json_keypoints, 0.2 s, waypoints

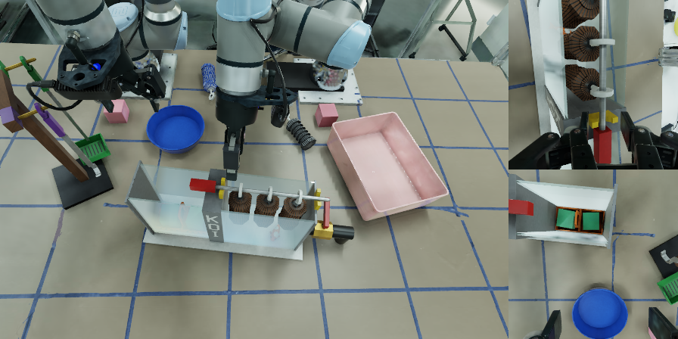R 485 -200 353, -5 5 -100, 1 -100 -5, 87. L 590 1 300, 41 -4 -91, 90 -10 42, 37. Camera 874 6 796, -50 7 -87, 2 100 7
{"right": {"points": [490.9, -205.8, 473.2, 484.2, -146.3, 356.2, 485.6, -253.5, 350.8]}, "left": {"points": [540.4, 6.0, 409.4, 615.8, -2.2, 312.2, 564.5, 3.7, 288.4]}}

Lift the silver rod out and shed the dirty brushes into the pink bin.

{"left": {"points": [540.4, 6.0, 409.1, 615.3, -2.1, 311.6, 565.0, 3.6, 288.4]}}
